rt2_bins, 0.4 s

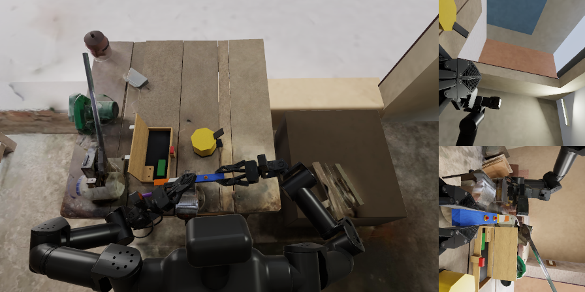R 359 -10 190, -7 98 -19, 100 7 0, 28. L 335 86 272, 56 -80 22, -83 -52 20, 0. Camera 17 -13 1265, 41 0 -91, -1 -100 0

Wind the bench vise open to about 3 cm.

0 128 128 128 128 128 128 255 105 155 115 107 129 141 255
